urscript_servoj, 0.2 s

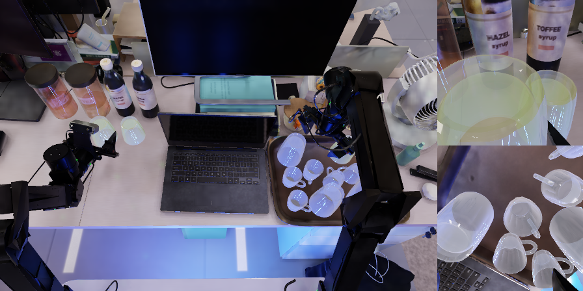R joints -4 119 124 -91 1 53, 404 -323 172, 4 -4 -100, -83 -56 -1, 81. L joints 7 108 42 53 20 6, 486 300 94, 94 -24 -24, -25 -97 -1, 68. Camera -4 -29 847, 51 -3 -86, -1 -100 2
servoj([-0.0630, 2.0702, 2.1635, -1.5879, 0.0204, 0.9183]) # right
rq_move(18) # right
servoj([0.1234, 1.8869, 0.7390, 0.9293, 0.3540, 0.1091]) # left
rq_move(58) # left

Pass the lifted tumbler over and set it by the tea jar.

servoj([-0.1363, 2.1604, 2.2526, -1.5972, 0.0157, 0.8359]) # right
rq_move(16) # right
servoj([0.1376, 1.9978, 0.8455, 0.9411, 0.3128, 0.0844]) # left
rq_move(179) # left
